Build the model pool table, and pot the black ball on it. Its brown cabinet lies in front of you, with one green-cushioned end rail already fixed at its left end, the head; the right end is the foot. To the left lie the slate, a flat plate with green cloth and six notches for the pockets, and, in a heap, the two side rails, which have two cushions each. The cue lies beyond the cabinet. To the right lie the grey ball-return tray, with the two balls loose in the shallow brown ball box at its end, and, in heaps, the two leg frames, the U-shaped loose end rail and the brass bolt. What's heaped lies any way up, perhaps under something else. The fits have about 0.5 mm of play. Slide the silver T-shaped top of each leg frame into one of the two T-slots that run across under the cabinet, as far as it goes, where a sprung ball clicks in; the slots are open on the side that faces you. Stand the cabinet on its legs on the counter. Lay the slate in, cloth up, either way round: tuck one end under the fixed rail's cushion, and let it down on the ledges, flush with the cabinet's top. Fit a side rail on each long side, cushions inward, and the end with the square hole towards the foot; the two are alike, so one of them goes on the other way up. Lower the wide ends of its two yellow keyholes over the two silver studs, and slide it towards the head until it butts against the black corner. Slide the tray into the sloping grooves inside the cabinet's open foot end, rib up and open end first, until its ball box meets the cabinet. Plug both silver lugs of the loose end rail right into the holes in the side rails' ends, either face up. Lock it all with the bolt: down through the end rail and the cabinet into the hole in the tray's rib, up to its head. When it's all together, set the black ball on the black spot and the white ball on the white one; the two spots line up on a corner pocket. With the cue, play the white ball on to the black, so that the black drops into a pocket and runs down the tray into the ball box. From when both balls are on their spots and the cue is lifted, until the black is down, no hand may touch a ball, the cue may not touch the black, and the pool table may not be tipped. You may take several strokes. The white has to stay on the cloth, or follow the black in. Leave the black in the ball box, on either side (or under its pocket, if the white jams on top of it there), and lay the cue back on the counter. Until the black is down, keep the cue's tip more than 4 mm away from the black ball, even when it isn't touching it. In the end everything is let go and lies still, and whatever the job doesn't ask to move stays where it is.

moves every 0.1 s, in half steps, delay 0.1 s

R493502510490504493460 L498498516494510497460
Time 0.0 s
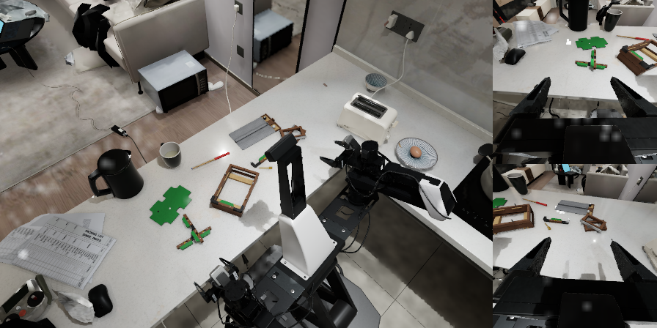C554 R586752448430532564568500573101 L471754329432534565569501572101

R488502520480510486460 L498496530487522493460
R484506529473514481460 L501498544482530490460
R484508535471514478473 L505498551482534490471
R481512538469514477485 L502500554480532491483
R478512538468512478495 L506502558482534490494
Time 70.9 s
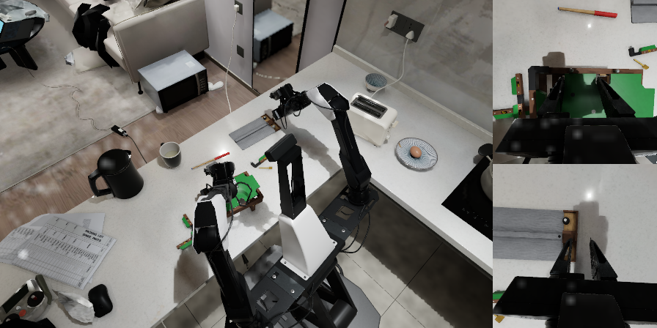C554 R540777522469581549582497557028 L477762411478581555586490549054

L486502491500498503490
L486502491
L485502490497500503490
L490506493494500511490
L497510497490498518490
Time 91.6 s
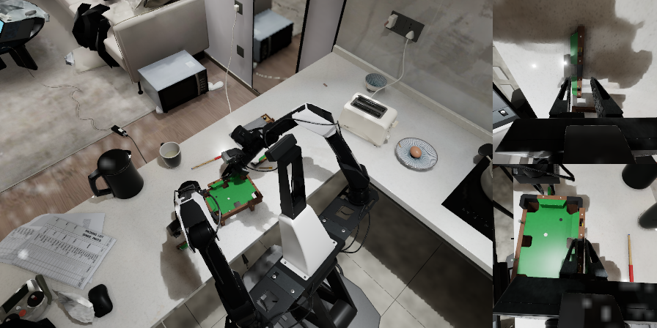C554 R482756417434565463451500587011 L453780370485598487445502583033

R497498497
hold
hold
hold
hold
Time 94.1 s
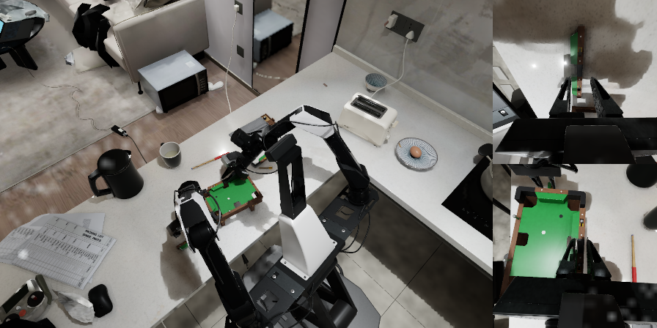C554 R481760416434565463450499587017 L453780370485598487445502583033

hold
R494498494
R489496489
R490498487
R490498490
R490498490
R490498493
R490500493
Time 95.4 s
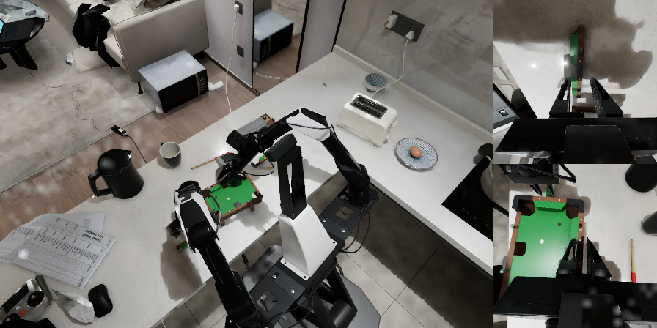C554 R477759414433565463450498587017 L453780370485598487445502583033

hold
hold
hold
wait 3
R506476506 L497516500
R510452510500502500500 L494534497
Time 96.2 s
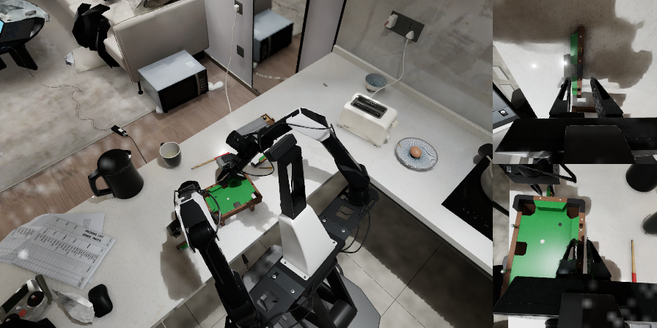C554 R478759414435566463450499587017 L453780370484598488445501583033

R515454538499512499511 L494538494
R519466565499520499511 L497530494
R523486575499522496507 L497522497
R528498581500524492500 L499520496
R531500578500526489500 L499518496
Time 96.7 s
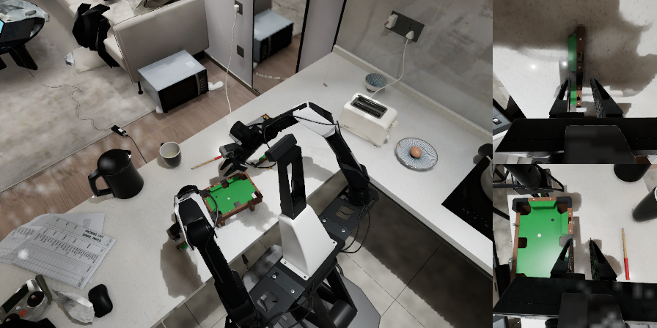C554 R482754425433568470462503592027 L452787369484598488445502583033

R531500575499526490500 L500516497
R530498574500524492500 L500510500499500499467
R533502577500526492500 L501504499499500499467
R530504574500524492500 L500500500500500500481
R533506574500524492500 L500500500500500500489
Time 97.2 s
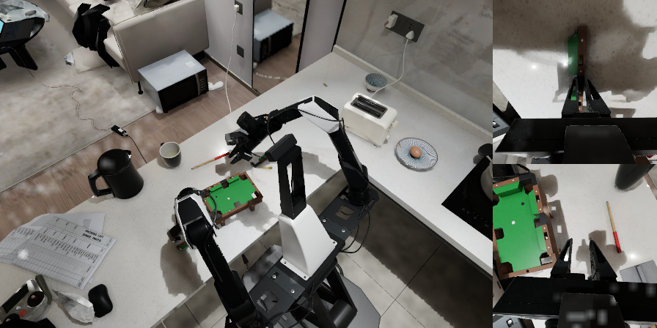C554 R489757441436575483482507598027 L452790369484598487445503583011

R534508573500526492500 L500498500500500500489
R534506570499526493500 L500498500500500500489
R534506570499524493500
R537508573500526492500
R536510568502526493500
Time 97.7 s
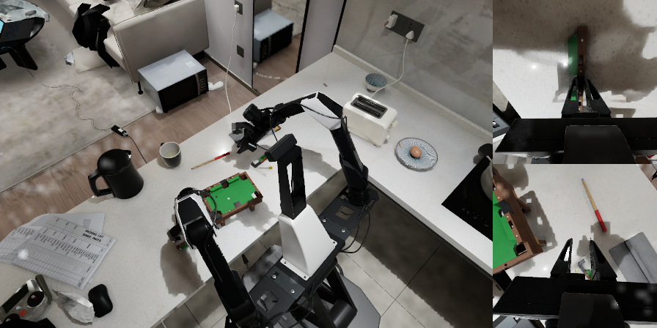C554 R497760457440580495503509600027 L452790369484598487445503583012

R537510567502524493500
R539508568500526494500
R537506570500526494500
R537508570502524493500
R538510571502526493500
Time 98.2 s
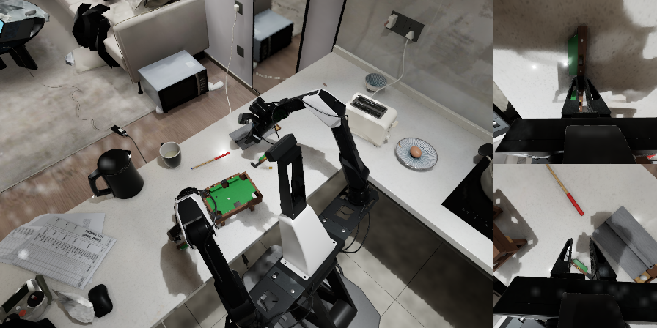C554 R505764472446584506524509597027 L452790368485598487445503583012

R536510568502526493500
R537510567500526494500
R540510567500526494500
R543510567502526493500
R543510567502526493500
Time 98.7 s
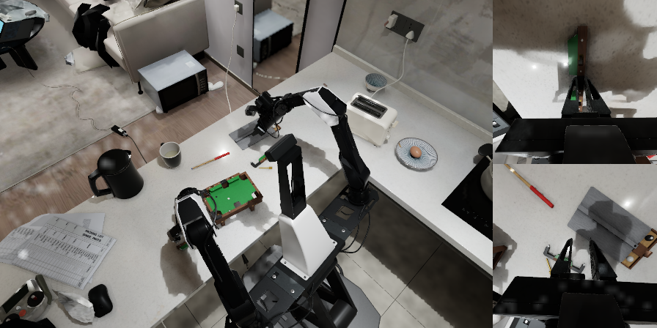C554 R514768487454587516544507589027 L452790368485598486445503583012

R543510567501526496500
R543510567501524496500
R544510566503524494500
R546512567503526494500
R544512563502526493500
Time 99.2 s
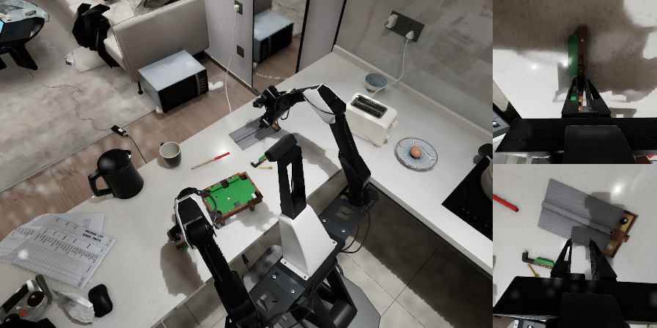C554 R524771502462589525562504578027 L452790368485598486445503583012

R546512564500526494500
R542510560501524496500
R540510553503522497500
R532508542503516497500
R525504534503512497500
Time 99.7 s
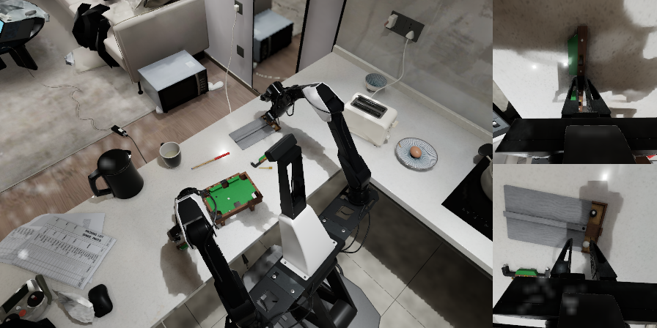C554 R533775514472591531575501566027 L452790368485598486445503583012

R521502530501510499500
R518500524501510499500
R515500521501508499500
R511500517503506500500
R511498517503506500500
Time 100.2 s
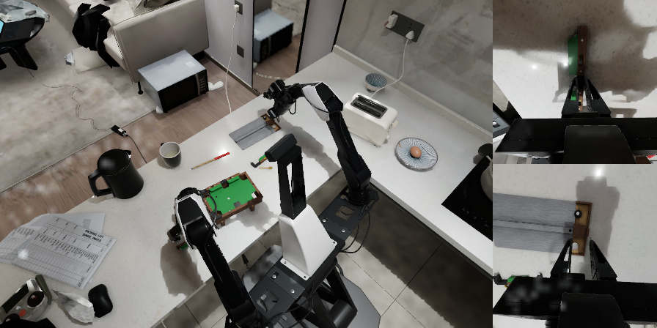C554 R537777518476591533580499560027 L452790368485598486445503583012

R511498517503506500500
R512498519501506499500
R508498514
R506496509
R503494506
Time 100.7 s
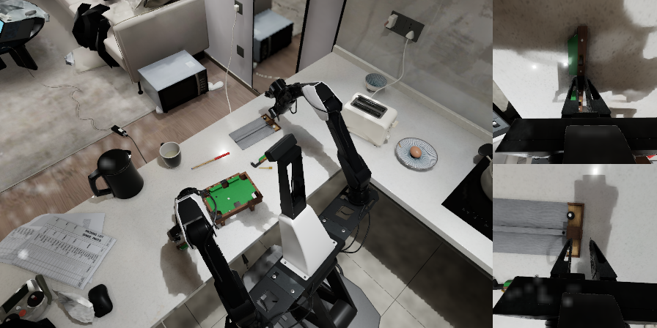C554 R538778520478591534581498558027 L452790368485598486445503583012

R503494506
R503494506
R503494506
R501494504
R500494503
hold
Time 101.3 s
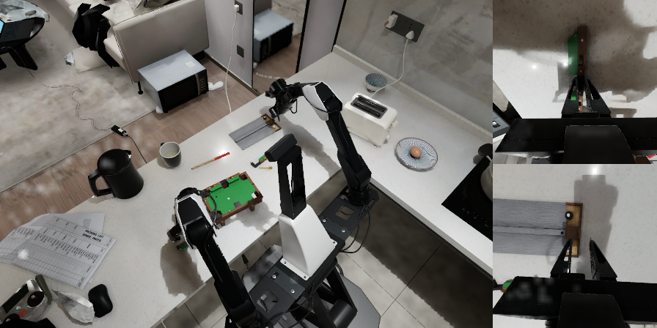C554 R539777521478591534582498558027 L452790368485598486445503583012

hold
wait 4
L500474503
L500446503500502500490
L494444503501516501490
L492456500503530503490
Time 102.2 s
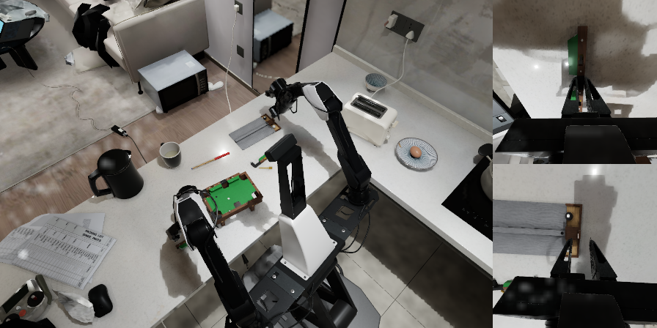C554 R539777521478591534582498558027 L451783368484598486449504586012

L493474496500536500490
L493482493497536500490
L499484493497534500490
L500480494497534500490
L503476497500536500490
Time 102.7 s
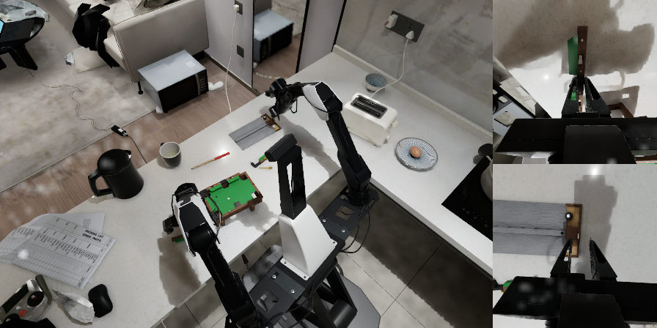C554 R539777521478591534582498558027 L450778368481598490479506598012

L506474497500536500490
L507472499499536499490
L508470503500536497490
L510470504500536497490
L510468504501536499490
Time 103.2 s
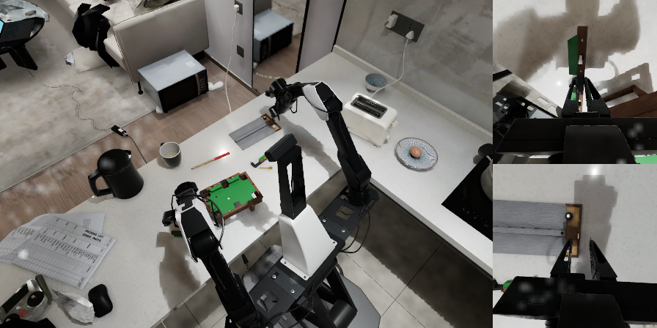C554 R539777521478591534582498558027 L452772367480598495512508599011

L513470504501536499490
L514470503501536499490
L515470504501536499490
L515470504501536499490
L518470505501536499490
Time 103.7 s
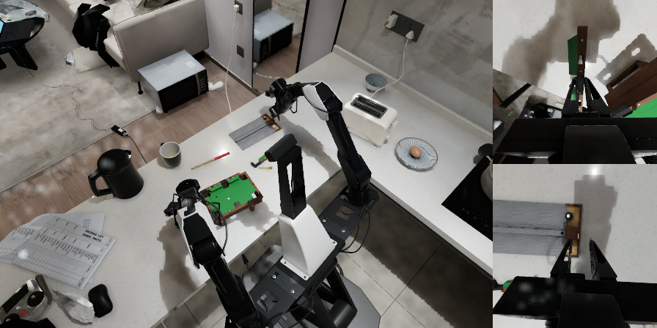C554 R539777521478591534582498558027 L455765368481598501543508590011

L518472505501536499490
L520474506501538499490
L520474506501536499490
L521476505500536497490
L521478507500536497490
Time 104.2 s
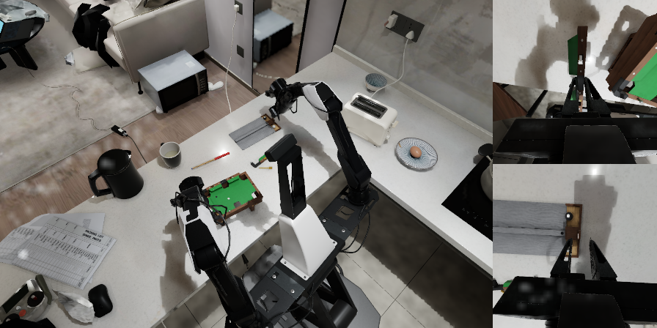C554 R539777521478591534582498558027 L459760369484599506570507571011

L521480507501536499490
L522482509503538497490
L524482507501538496490
L522484509500536497490
L524486510501536499490
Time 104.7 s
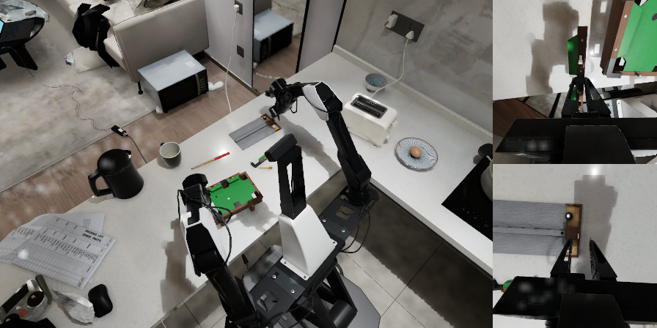C554 R539777521478591534582498558027 L465756371489599510589506545011

L525490512501536499490
L525492512500536497490
L524494513500538497490
L525496515500538497490
L527496516500536497490
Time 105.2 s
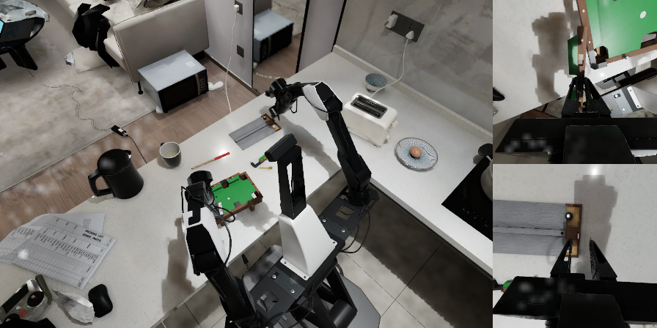C554 R539777521478591534582498558027 L470754373494599513599504514011

L528496517500536497490
L528498517500538497490
L529500519501538496490
L529500519501536496490
L529502522500536497490
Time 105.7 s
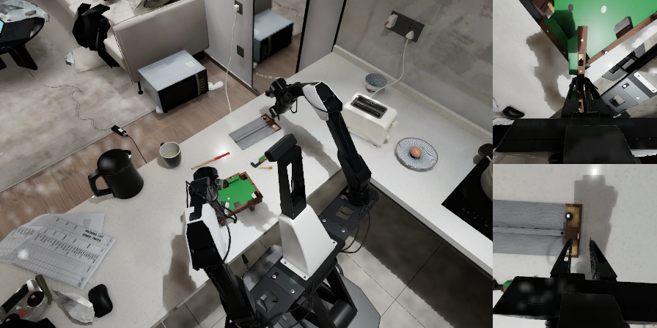C554 R539777521478591534582498558027 L477754377501599514598502482011

L531502520500538497490
L532502522500538497490
L534500523500538497490
L535500525501538496490
L535502525501536496490
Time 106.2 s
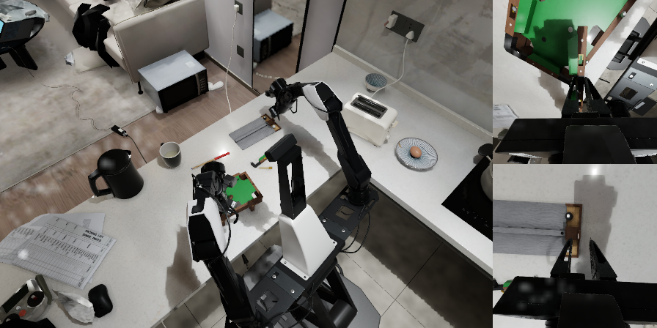C554 R539777521478591534582498558027 L484754382507599513587500451011

L535500522503536497490
L536498523503538497490
L539496523503538497490
L541494525503536497490
L539492520501534496490
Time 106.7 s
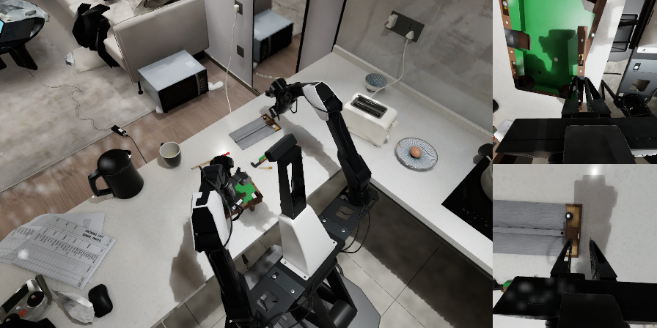C554 R539777521478591534582498558027 L492754387513598511567500426012

L535492516503530497490
L528492515503524497490
L518502507501516499490
L510512504501508499490
L507516502500506500490
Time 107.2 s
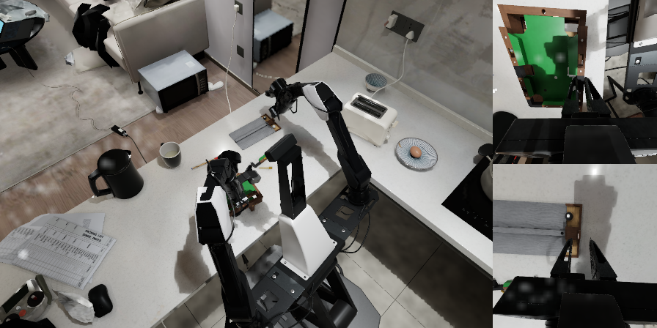C554 R539777521478591534582498558027 L498753390517598511553500415012

L506516500
L506516503500504500490
L506518503501506499490
L503512500
L501506499
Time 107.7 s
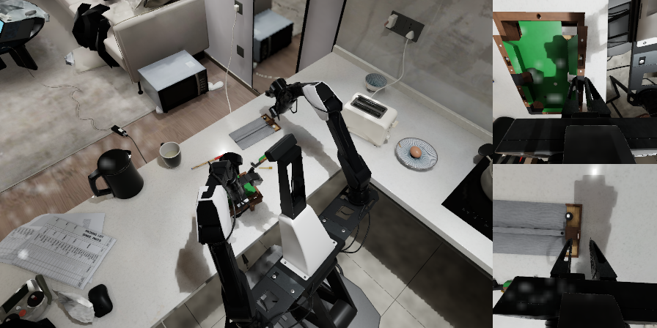C554 R539777521478591534582498558027 L499757390518598510549500413012

hold
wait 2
L500506500
L501510501
L500508500
L500504500
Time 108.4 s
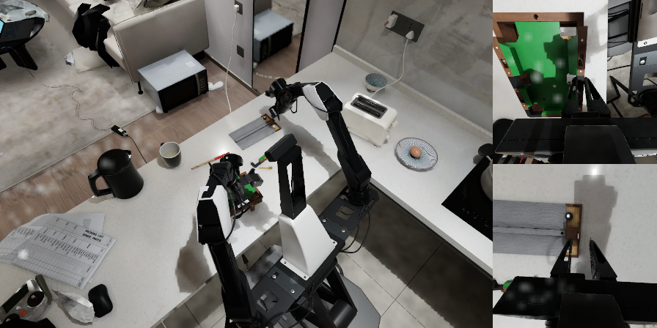C554 R539777521478591534582498558027 L499758390518598511549500413012

hold
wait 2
L500506500
L500512500
L500516500
L500516500
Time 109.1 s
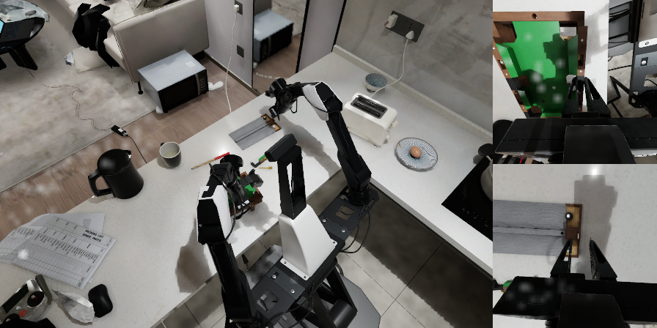C554 R539777521478591534582498558027 L499760390518598511549500413012

L500514500
L500514500
L500510500
L500504500
hold
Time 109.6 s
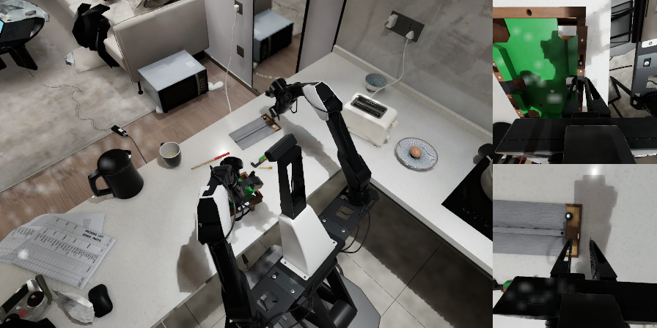C554 R539777521478591534582498558027 L499762390518598510549500413012

hold
L500500500499500501514
L500500500500500500506
hold
hold
hold
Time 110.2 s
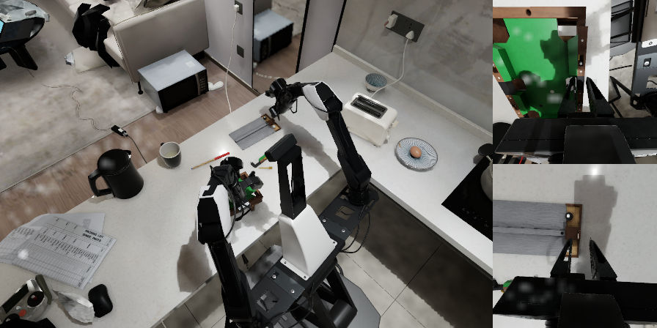C554 R539777521478591534582498558027 L500762390518598510549500413018

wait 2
L493500496
L489498491
L490496493
L490496496
L489500494
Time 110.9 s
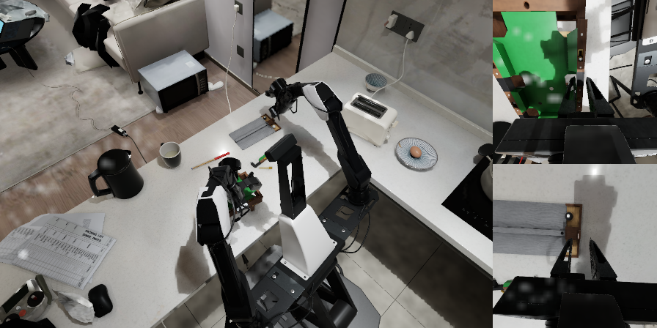C554 R539777521478591534582498558027 L498762389518598510549500413018

L489500494
L489500494
L487498493
L490500496
L494500497
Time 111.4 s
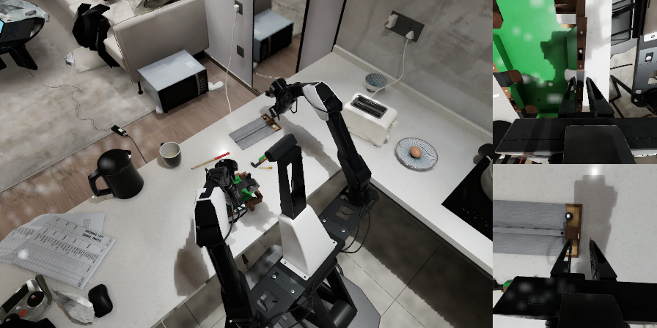C554 R539777521478591534582498558027 L496762388518598510549500413018

hold
hold
hold
L497500500499500501482
L497500500499500501482
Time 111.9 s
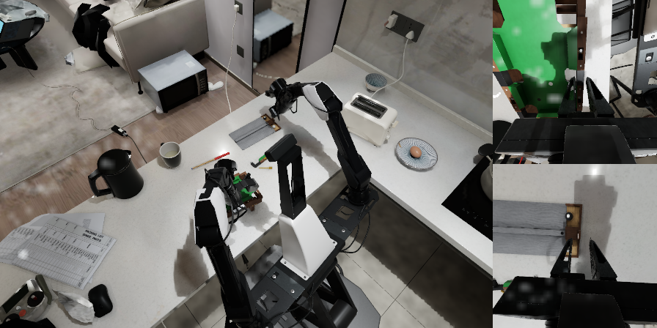C554 R539777521478591534582498558027 L496762388518598511549500413011

L499500499499500501489
L499500499500500500489
L500500500500500500489
L500498506499496499490
L498498510496494496490
L500498514494490497490
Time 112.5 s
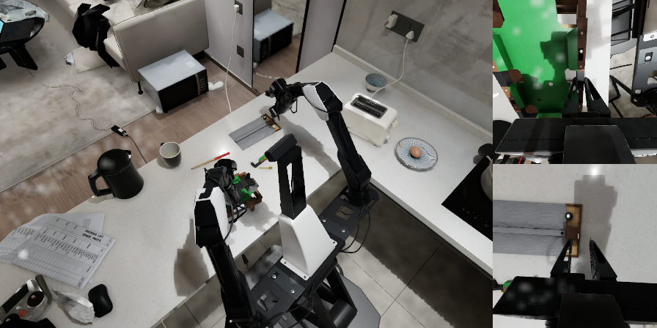C554 R539777521478591534582498558027 L496762388519598509550498413011

L501496518496484499490
L501498518500484500490
L500500517501486501490
L501500516501486501490
L501500516501486501490
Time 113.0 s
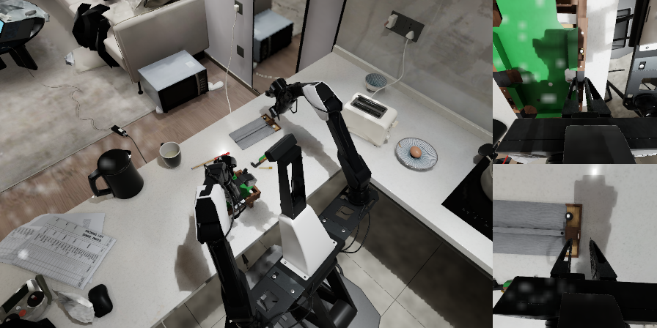C554 R539777521478591534582498558027 L495762391519598509561496421011

L501500516503486500490
L501500516503486500490
L500500514501486501490
L501500516501486501490
L504502510504488501490
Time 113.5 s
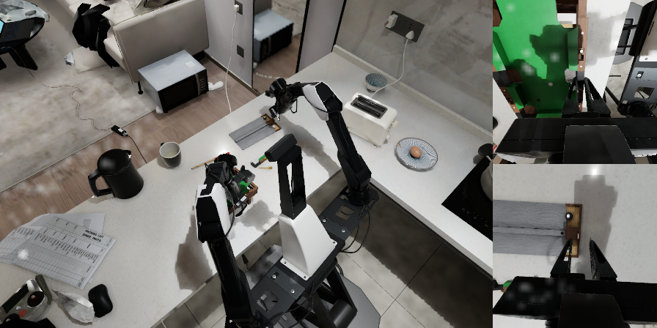C554 R539777521478591534582498558027 L495762394517598511570496429011

L506504506507490504490
L504502501506494503490
L506500500
L506500500
L506500500
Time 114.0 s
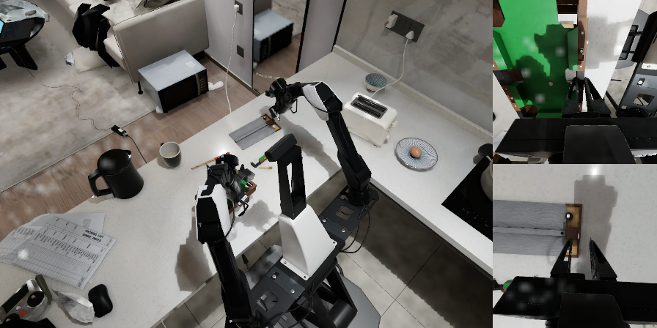C554 R539777521478591534582498558027 L495762395514598515574500432011

L506500500
L506500500
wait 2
R500502494510500507500 L500500500500502500514
R497504489518500513500 L497500500500502500507
R500514486518500513500 L497500500500500500505
R499522493517498514500
R493534504510498507500 L501478507
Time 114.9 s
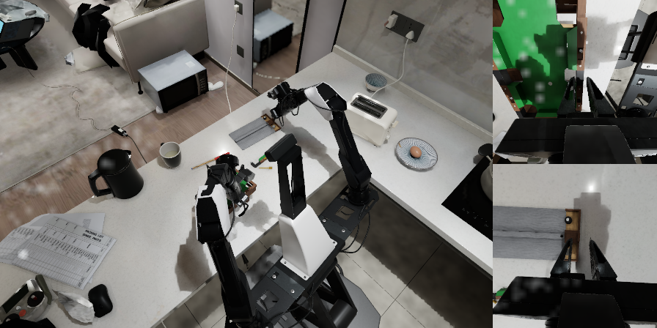C554 R538778522469583547582498557027 L495762395514598515574500432019

R491544508 L505458511503500497500
R487542513 L502456531514500489537
R490536510 L498466547521500482537
R494520506500500500472 L491478551526498481525
R496510501500500500472 L488486551527496479506
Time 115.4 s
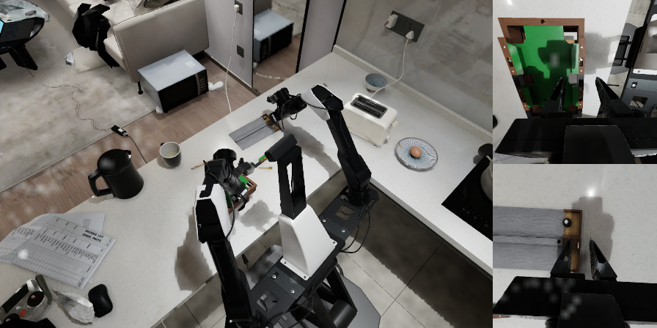C554 R537786524469583547582498557015 L497755402525594525573498432055

R497504500500500500485 L488492548526498481500
L487496546526498481500
L485500545523498483500
L484504538517498486500
L487504532514498489500
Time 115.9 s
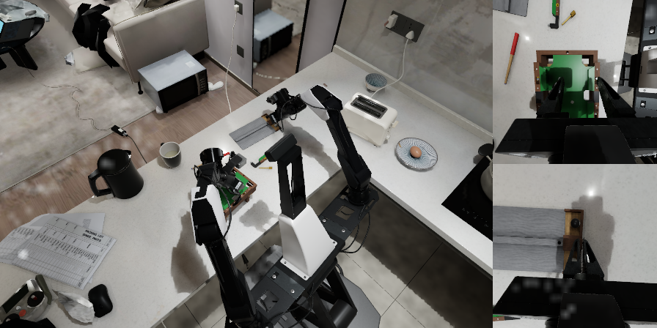C554 R537786524469582547582498557005 L496753412540581543573499432055

L488508520509498494500
L491510514507500496500
L496510513509500494500
L494512514509500494500
L496514513506500494500
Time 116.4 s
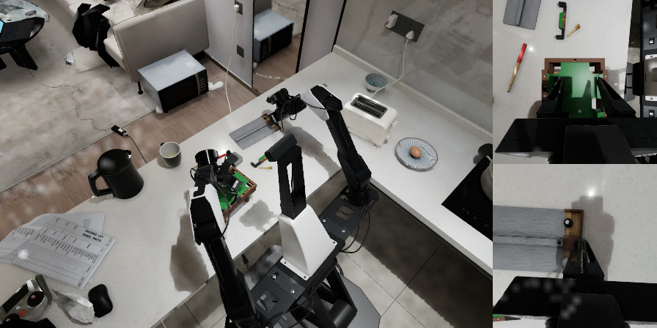C554 R537786524469582547582498557005 L495755416546575548573499432055

L494512514506500494500
L496512513507500496500
L493508507
L494504503
L494500503
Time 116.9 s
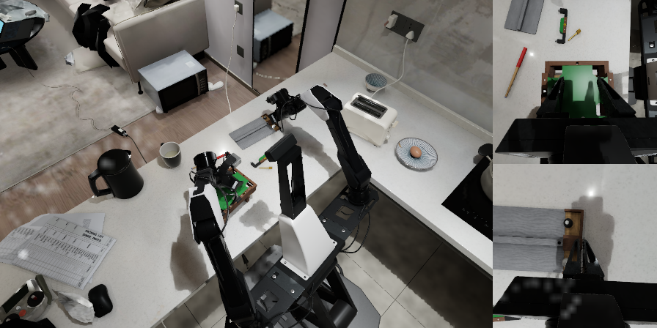C554 R537786524469582547582498557005 L495757418548572551573499432055

L494498503
L494498503
L494498503
L494498503
L497500503
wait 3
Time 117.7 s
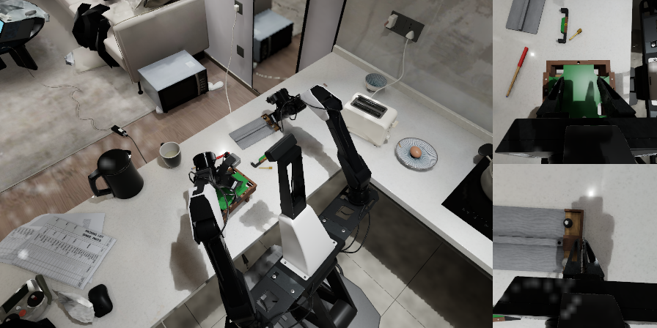C554 R537786524469582547582498557005 L495757418548572551573500432055

hold
R506478497 L499512501
R513454496 L500526503
R513436487 L500530500
R502422484504498504496 L503528497500500500500
R501424466504496504496 L501520499
R502432448503492506496 L500518497
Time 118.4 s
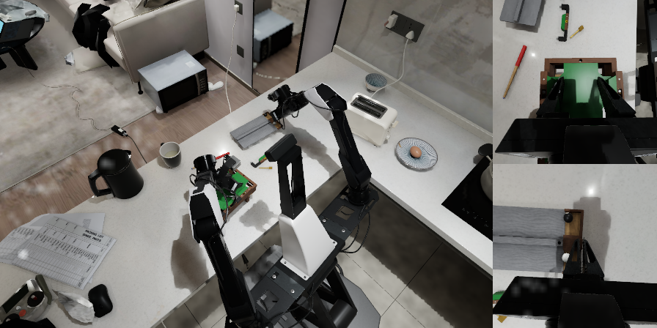C554 R539776520469583547582498557005 L495761419548571552573501432055

R502454459501494504496 L500512497
R505468451499492504496 L499512496
R508476439499490504496 L499510496
R506478446499490504496 L499512496
R506482446501492504495 L500510497
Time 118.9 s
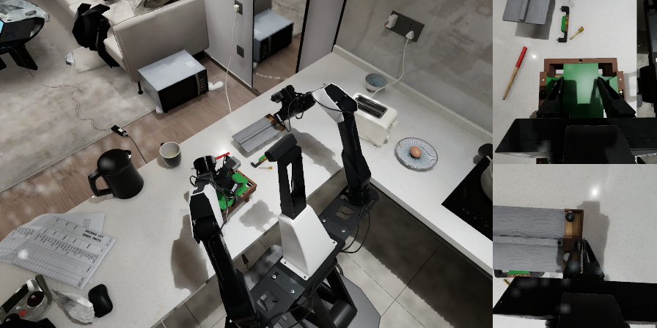C554 R541771508466584543578500563005 L495761419548570553573502432055

R512490435501492504495 L500510497
R514494439499492504495 L500510497
R512492441499492504495 L500510497
R511492437501490504495 L500510497
R509492446500492503495 L500508497
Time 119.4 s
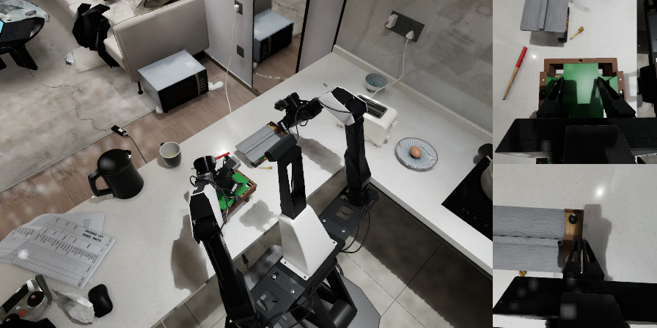C554 R543771494461583540574502568005 L495761419548570553573502432055

R512492444499494504495 L500508497
R511492439500494506495 L500510497
R511492445499494504495 L500508497
R506492452500494503495 L500508497
R503492458501494504495 L500508497
